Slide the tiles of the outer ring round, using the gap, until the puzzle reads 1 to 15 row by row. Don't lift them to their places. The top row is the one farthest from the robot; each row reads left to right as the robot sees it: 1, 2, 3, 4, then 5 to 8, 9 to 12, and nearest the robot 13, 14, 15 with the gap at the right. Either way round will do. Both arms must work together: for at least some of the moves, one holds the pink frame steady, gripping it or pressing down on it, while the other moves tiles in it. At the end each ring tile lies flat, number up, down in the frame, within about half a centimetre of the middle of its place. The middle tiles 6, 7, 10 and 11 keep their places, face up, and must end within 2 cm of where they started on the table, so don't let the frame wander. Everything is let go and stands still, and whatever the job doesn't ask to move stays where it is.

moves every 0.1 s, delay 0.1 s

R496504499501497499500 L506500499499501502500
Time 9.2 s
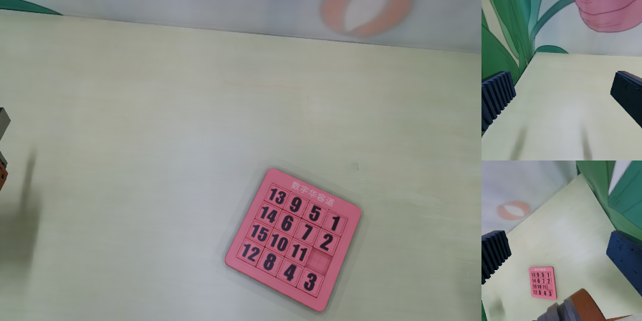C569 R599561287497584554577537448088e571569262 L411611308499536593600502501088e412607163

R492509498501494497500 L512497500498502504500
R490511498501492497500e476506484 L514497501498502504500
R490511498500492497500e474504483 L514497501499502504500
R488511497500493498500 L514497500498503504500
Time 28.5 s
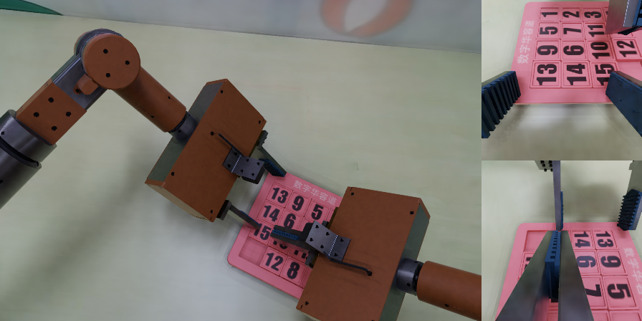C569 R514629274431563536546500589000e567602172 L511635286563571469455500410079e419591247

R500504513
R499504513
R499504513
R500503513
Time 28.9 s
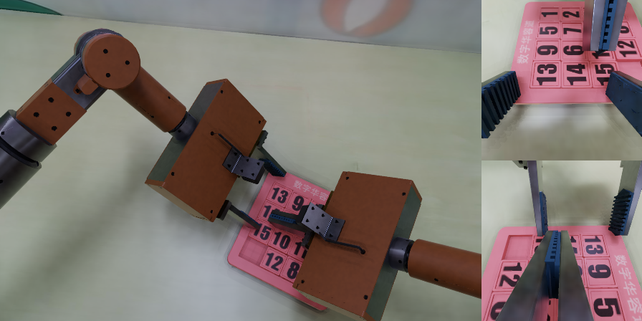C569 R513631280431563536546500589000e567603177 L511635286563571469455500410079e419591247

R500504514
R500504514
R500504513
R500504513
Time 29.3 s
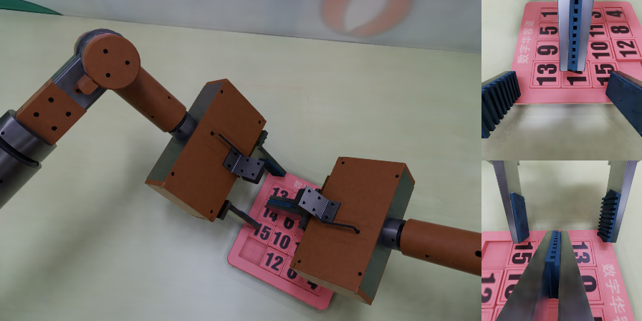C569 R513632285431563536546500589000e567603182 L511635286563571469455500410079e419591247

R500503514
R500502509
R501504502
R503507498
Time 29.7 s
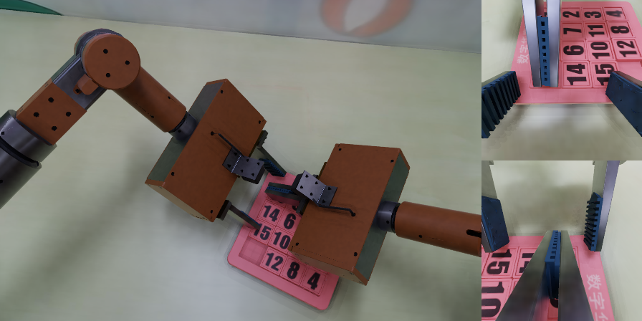C569 R513634289432563536546499589000e567603185 L511635286563571469455500410079e419591247

R499504493
R495501489
R493500487
R493501487
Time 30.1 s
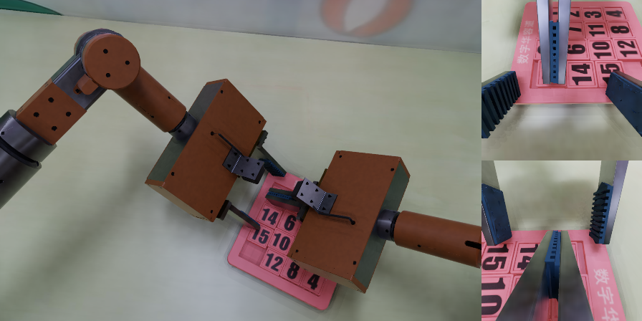C569 R513634286432563537547499588000e567603182 L511635286563571469455500410079e419591247

R493501487
R493501487
R495501490
R495494499
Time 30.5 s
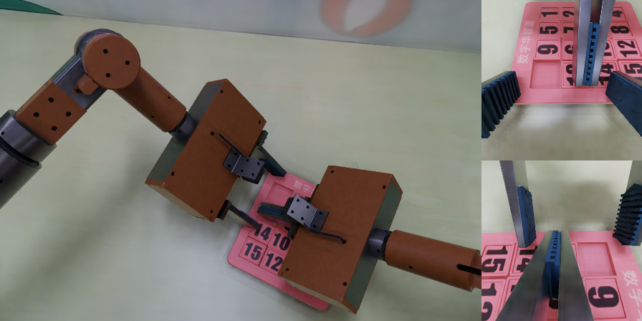C569 R510634282432563537547498588000e565602178 L511635286563571469455500411079e419591247

R492487506
R506480498
R521477487
R520490491
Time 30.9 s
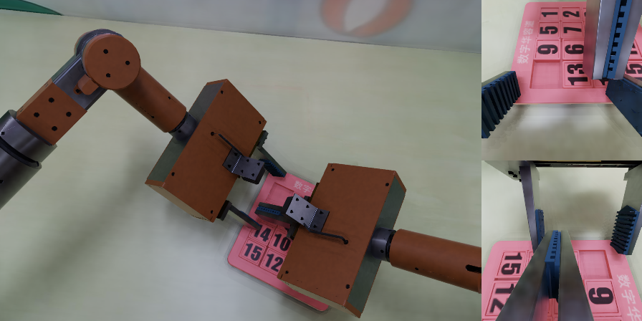C569 R512628279432563536546499589000e565602178 L511635286563571469455500411079e419591247

R515502499
R514505500
R514505500
R513505500
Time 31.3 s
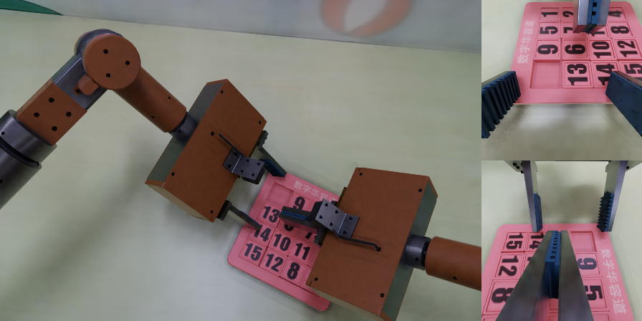C569 R519628279432563536546499589000e569603177 L511635286563571469455500411079e419591247

R513505500
R514505500
R513504500
R513504500
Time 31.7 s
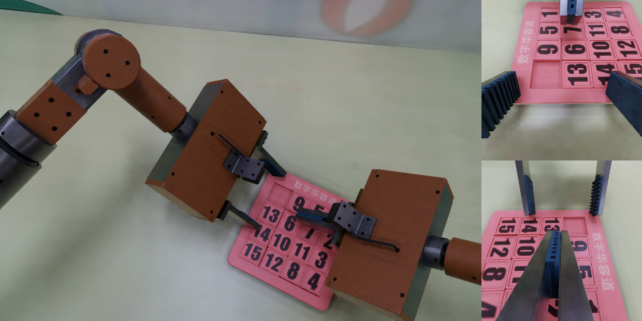C569 R524630279432563537546499589000e572604176 L511635286563571469455500411079e419591247

R514505500
R514505500
R513505500
R513505500
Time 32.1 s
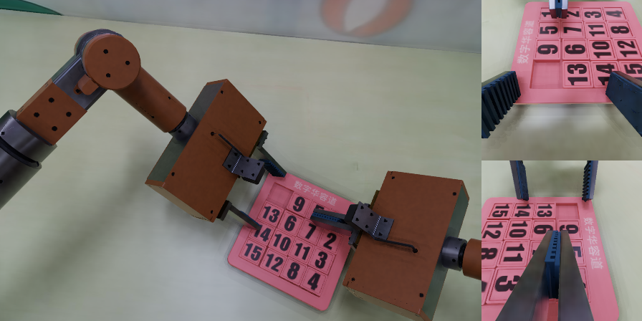C569 R530632279432563537546499589000e576605176 L511635286563571469455500411079e419591247

R514505500
R511504500
R506505499
R504506498
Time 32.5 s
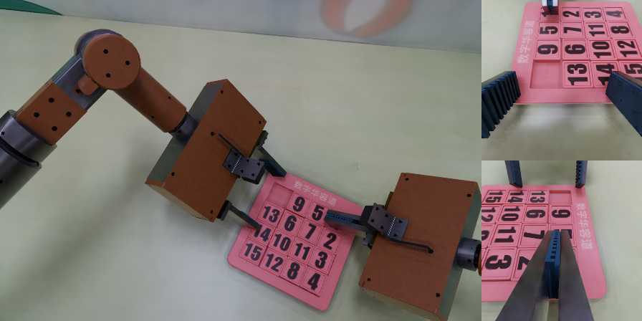C569 R534634279432563536546499589000e578606176 L511635286563571469455500411079e419591247

R497504501
R491501506
R489500507
R488501506
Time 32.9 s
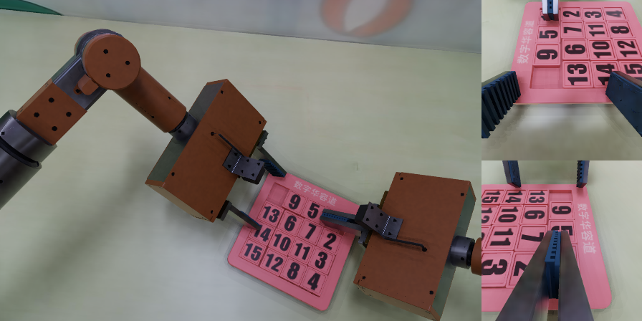C569 R531634280431563536546499589000e577606177 L511635286563571469455500411079e419591247

R488500506
R488500506e488497506
R492500504e490498504
R494493505
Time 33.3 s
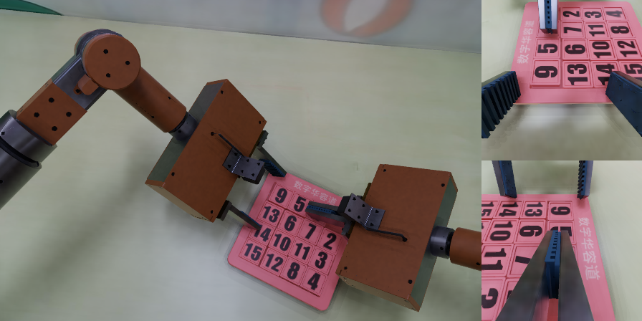C569 R527634283431563537546499589000e574605180 L511635286563571469455500411079e419591247

R493487507
R493481494
R494477479
R497488485
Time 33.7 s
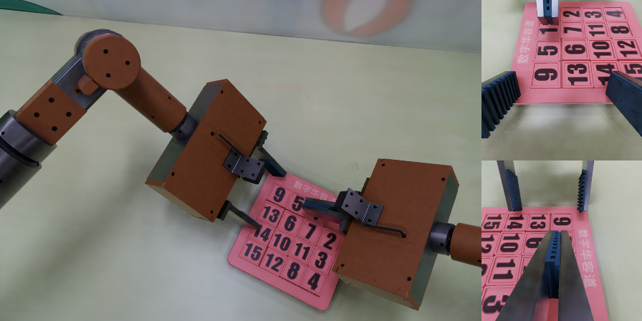C569 R525628280432564536546499589000e572605180 L511635286563571469455500411079e419591247

R500498497
hold
hold
R500502494
R500504488
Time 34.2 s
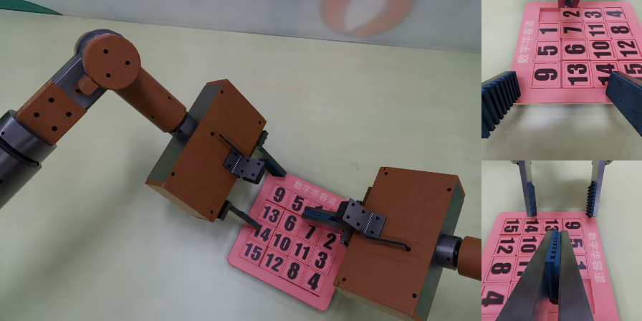C569 R525627278432564536546499589000e571604176 L511635286563571469455500411079e419591247

R500505487
R500505487 L499502499
R500505486
R500505486
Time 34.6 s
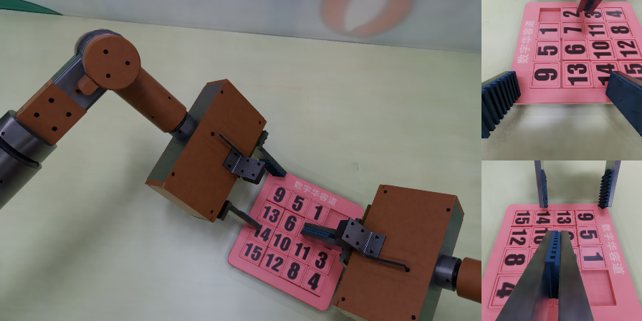C569 R524630272432564536546500589000e571603170 L511635286563571469455500410079e419591247

R500505487
R500505487 L499502500
R500505487
R500505486
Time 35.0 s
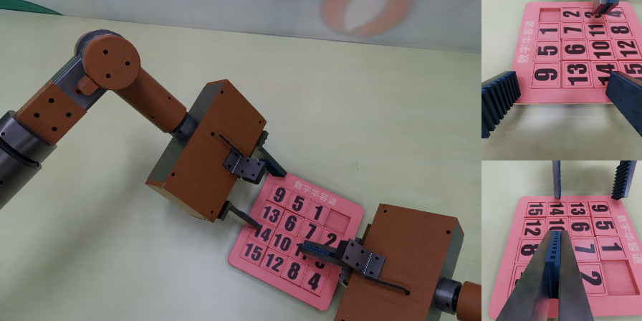C569 R524632267432564536546500589000e571601163 L511635286563571469455500410079e419591247

R500505486
R500505486
R501505486
R501505487
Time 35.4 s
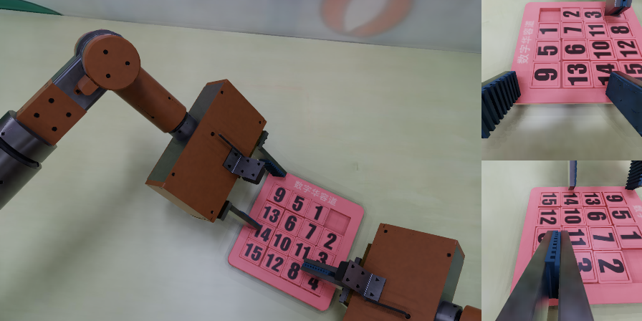C569 R525634261432564536546500589000e572600158 L511635286563571469455500410079e419591247

R500503492
R501504496
R503506496
R505504503
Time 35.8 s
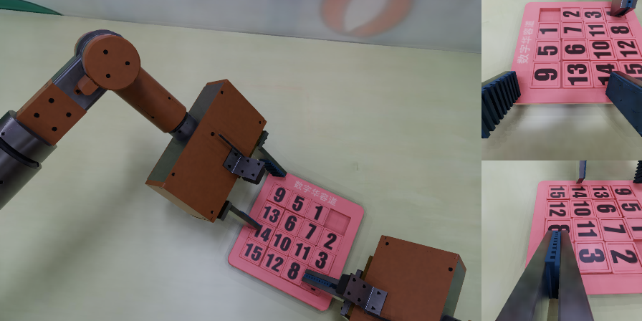C569 R525634259431563536546499589000e573599155 L511635286563571469455500410079e419591247

R507501510
R508500513
R507501512
R507501513
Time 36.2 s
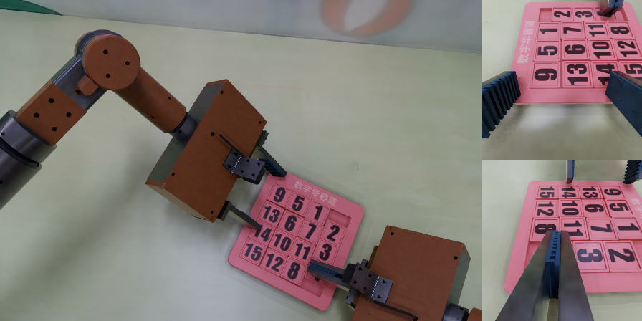C569 R527634263431563537546499589000e574601159 L511635286563571469455500410079e419591247

R507500513
R505500509
R501495506
R497490506
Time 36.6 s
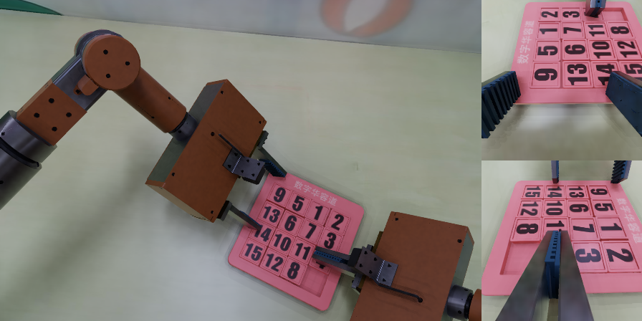C569 R529634266431563536546499589000e575602163 L511635286563571469455500410079e419591247

R496490505
R494490504
R493489503
R493488503
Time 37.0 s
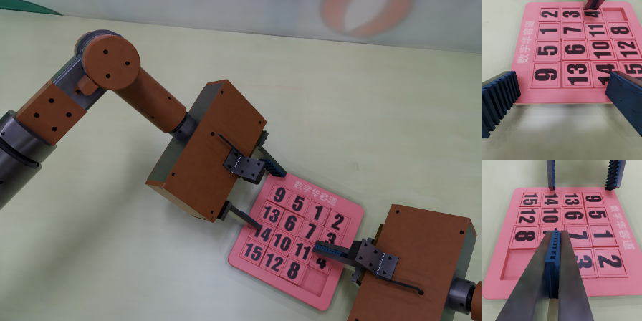C569 R528631268432564536546499589000e574603166 L511635286563571469455500410079e419591247

R492488503
R495493501
R493500500
R489504500
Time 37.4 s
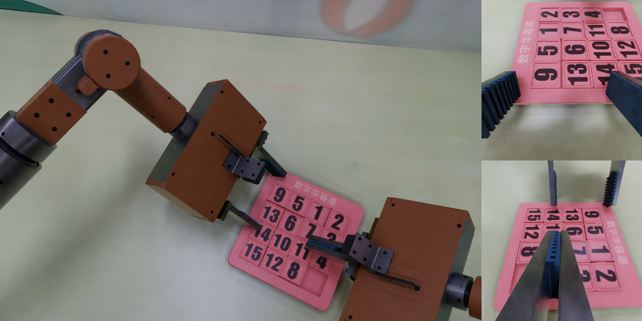C569 R525628269432564536546499589000e571602167 L511635286563571469455500410079e419591247

R487504500
R486504500
R486504499
R487504499
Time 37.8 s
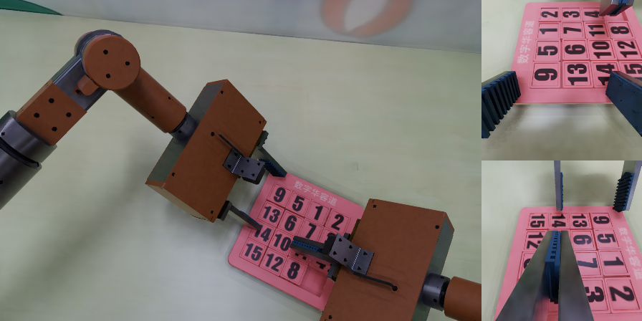C569 R519629269432564536546499589000e568601166 L511635286563571469455500410079e419591247

R487504500
R487504500
R487504499
R487504499
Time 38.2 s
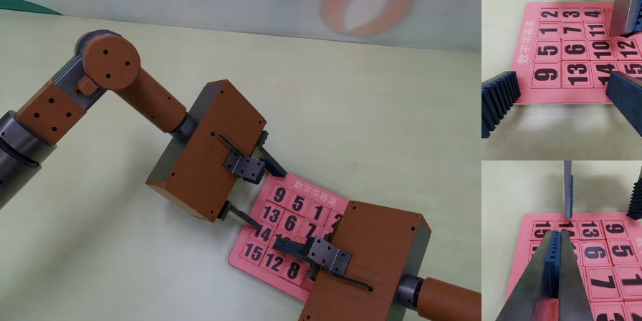C569 R514631269432564536546499589000e566600165 L511635286563571469456500410079e419591247

R487504500
R487504500
R486504499
R486504499
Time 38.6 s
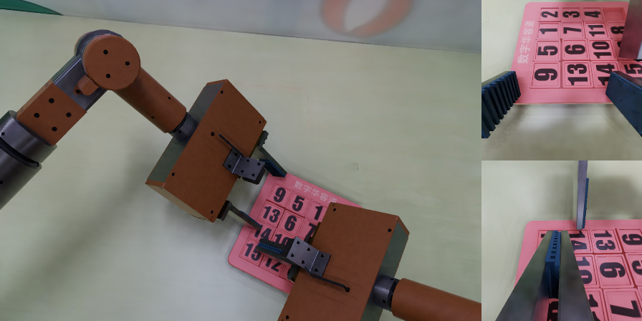C569 R508633269432564536546499589000e563599165 L511635286563571469456500410079e419591247

R490503500
R498505498
R503507496
R507505494
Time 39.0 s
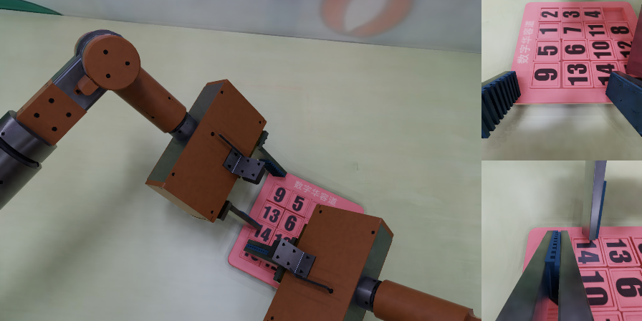C569 R505634269432563537547499588000e562598164 L511635286563571469456500410079e419591247

R511501493
R513501493
R513501493
R513501493
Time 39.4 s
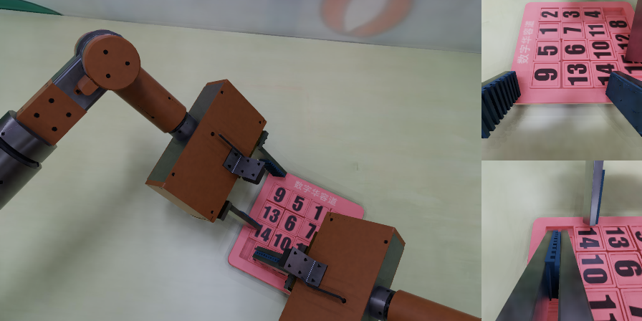C569 R510634266431563537547499588000e565598161 L511635286563571469456500410079e419591247

R513501494
R510501496
R502496500
R496491503
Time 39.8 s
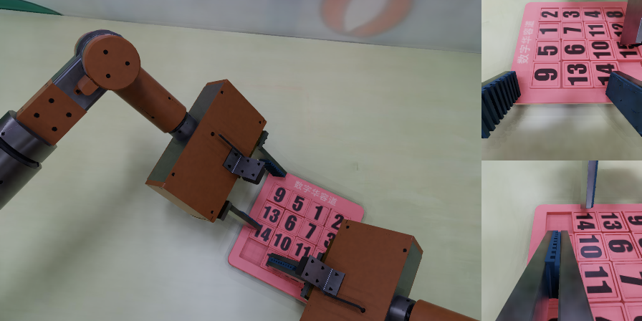C569 R514634264432563536546499589000e567599160 L511635286563571469456500410079e419591247

R494490505
R500490506
R505489507
R507489507
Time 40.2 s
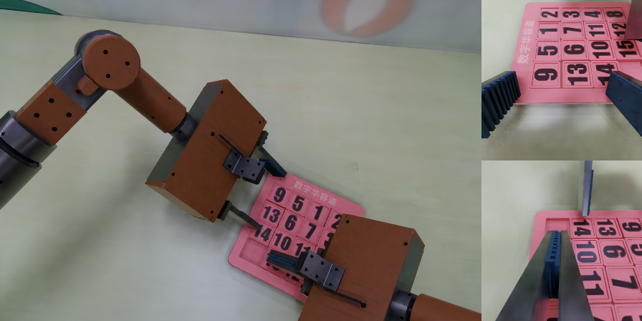C569 R514631266432564536546499589000e566599162 L511635286563571469456500410079e419591247

R507490507
R506492506
R503498509
R500503513
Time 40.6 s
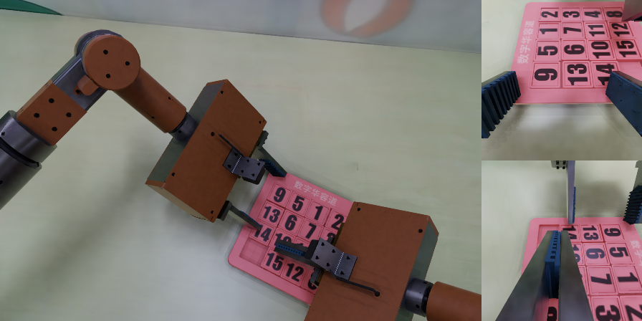C569 R515627269432563536546499589000e566600166 L511635286563571469456500410079e419591247

R499504514
R500503514
R500503513
R499504513
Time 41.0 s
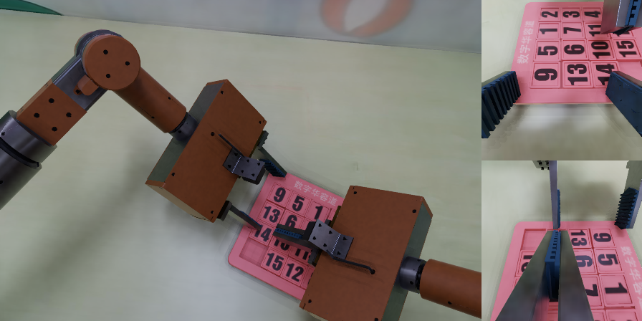C569 R515629274431563536546499589000e566601172 L511635286563571469456500410079e419591247

R499504513
R500504513
R500504513
R499504514
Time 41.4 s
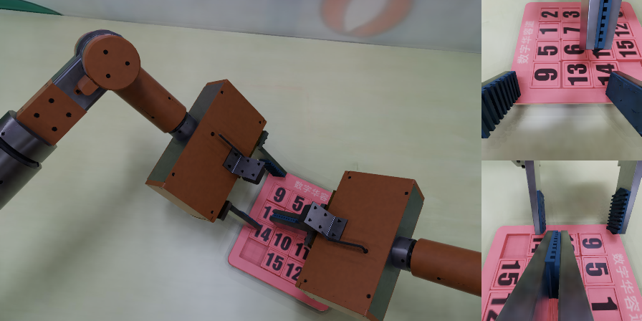C569 R514631280431563536546500589000e566602177 L511635286563571469456500410079e419591247

R499504514
R499503513
R500504513
R500504514
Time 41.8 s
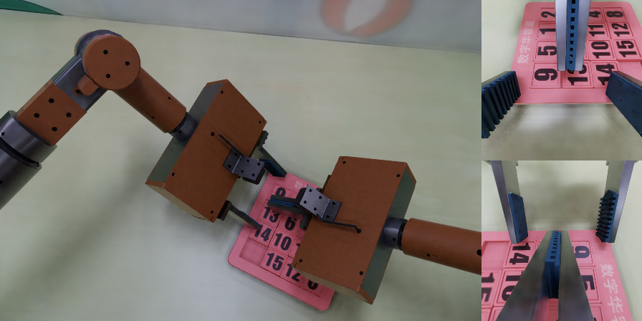C569 R514632285431563536546500589000e566603182 L511635286563571469456500410079e419591247

R499504514
R499502509
R502503501
R503506497
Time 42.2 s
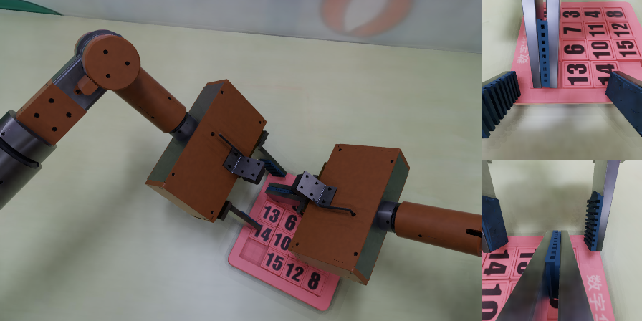C569 R514634289432563536546499589000e566603185 L511635286563571469456500410079e419591247

R499505493
R495501489
R494500488
R494501488
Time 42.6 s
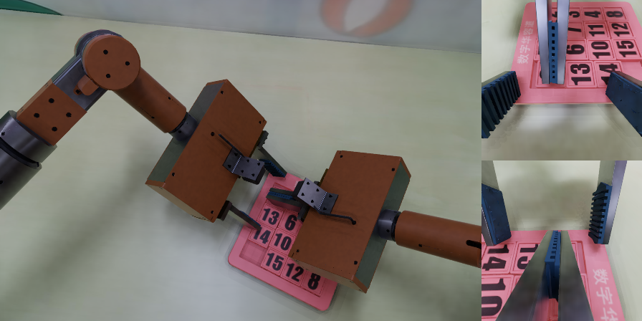C569 R513634286432563537547499588000e566603182 L511635286563571469456500410079e419591247

R494501487
R493501487
R495501490
R496496498
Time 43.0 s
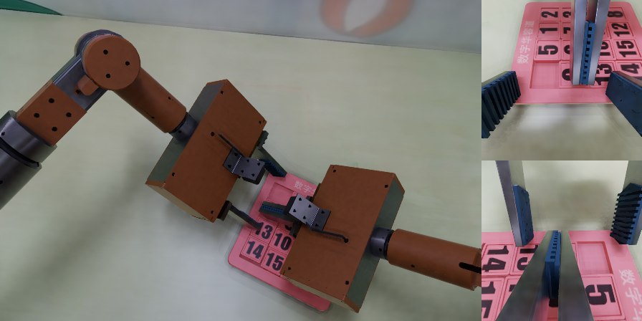C569 R510634281432563537547499588000e564602178 L511635286563571469456500410079e419591247

R495491504
R494489505
R500490501
R507491496
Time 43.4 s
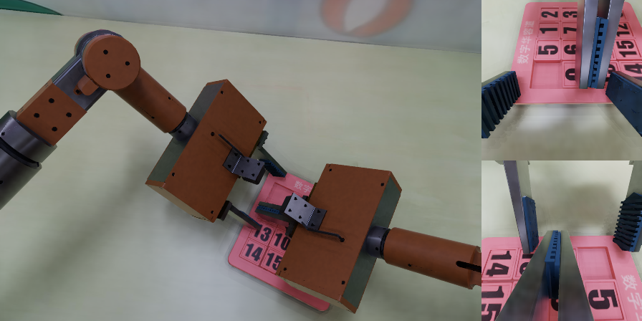C569 R510632282432564536546499589000e563601178 L511635286563571469456500410079e419591247

R510492495
R510493495
R510493494
R508493495
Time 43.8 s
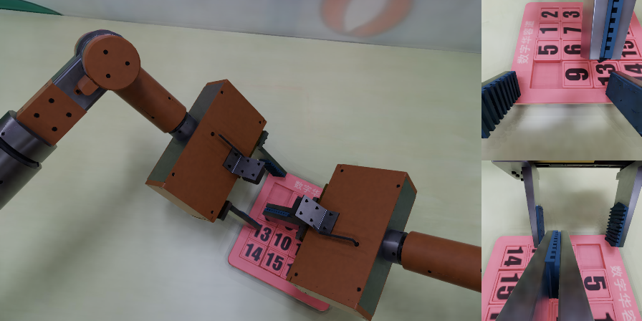C569 R513628279432563536546499589000e564602177 L511635286563571469456500410079e419591247

R510499499
R512504501
R514505500
R514504500
